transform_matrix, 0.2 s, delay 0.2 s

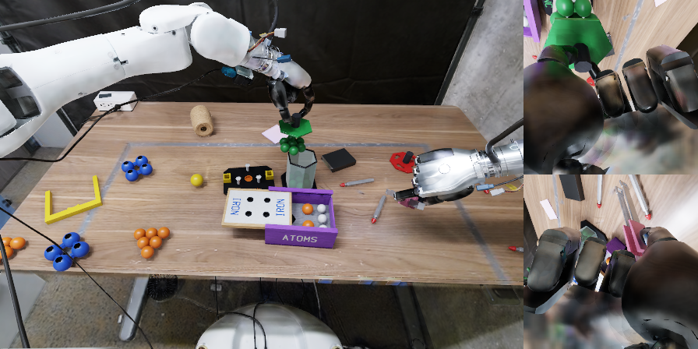R 419 -305 131, 31 6 -95, -22 -97 -13, 14, tips -18 -149 237, -19 -175 239, -3 -138 146, 20 -138 142, 36 -148 131. L 575 -50 244, -11 -12 -99, 77 -64 -1, 17, tips -27 154 226, -29 180 227, -6 148 137, 11 154 131, 27 162 117. Camera 30 23 631, 68 1 -73, 1 -100 -1
right matrix: 0.927 -0.217 0.307 0.419 -0.246 -0.967 0.060 -0.305 0.284 -0.131 -0.950 0.131; gripper: 0.014; thumb: -0.018 -0.149 0.237; index: -0.019 -0.175 0.239; middle: -0.003 -0.138 0.146; ring: 0.020 -0.138 0.142; little: 0.036 -0.148 0.131
left matrix: 0.630 0.768 -0.110 0.575 0.759 -0.640 -0.122 -0.050 -0.164 -0.007 -0.986 0.244; gripper: 0.017; thumb: -0.027 0.154 0.226; index: -0.029 0.180 0.227; middle: -0.006 0.148 0.137; ring: 0.011 0.154 0.131; little: 0.027 0.162 0.117

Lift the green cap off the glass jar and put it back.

right matrix: 0.931 -0.325 0.167 0.427 -0.343 -0.935 0.094 -0.267 0.125 -0.145 -0.981 0.154; gripper: 0.000
left matrix: 0.625 0.774 -0.105 0.571 0.763 -0.633 -0.130 0.019 -0.167 0.001 -0.986 0.245; gripper: 0.002; thumb: -0.027 0.153 0.227; index: -0.029 0.179 0.227; ring: 0.011 0.154 0.130
